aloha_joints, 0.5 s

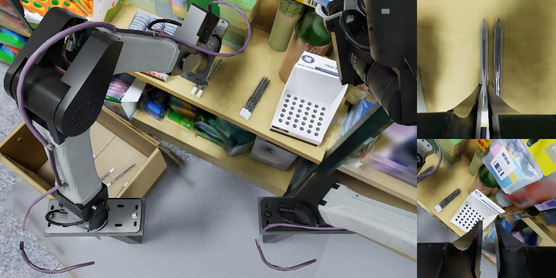R joints 47 45 83 -72 41 1, 177 -204 813, 90 0 -43, 17 -92 36, 15. L joints -34 108 60 -7 -4 -4, 355 -1 465, 52 -27 -81, -47 -88 -1, 7. Camera -116 -5 1154, 39 -2 -92, -1 -100 1
[-0.595, 1.882, 1.051, -0.120, -0.070, -0.077, 0.08, 0.814, 0.791, 1.444, -1.256, 0.716, 0.022, 0.17]

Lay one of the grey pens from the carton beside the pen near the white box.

[-0.597, 1.897, 1.064, -0.125, -0.073, -0.077, 0.22, 0.814, 0.791, 1.444, -1.256, 0.716, 0.022, 0.17]
